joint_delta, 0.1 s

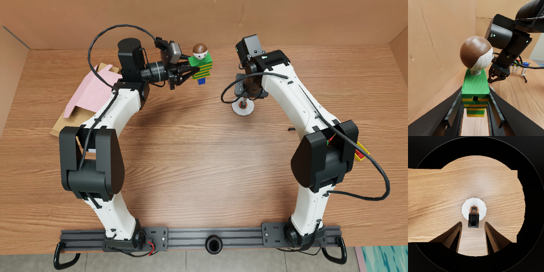R joints 18 122 108 -61 8 24, 459 -130 118, 30 -6 -95, -14 -99 2, 43. L joints -4 117 82 18 68 16, 490 50 230, 28 -95 -11, -96 -28 0, 34. Camera 55 32 784, 35 -1 -94, -3 -100 0

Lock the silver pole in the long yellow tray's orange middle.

R499506480515516528500 L500500500500500500490
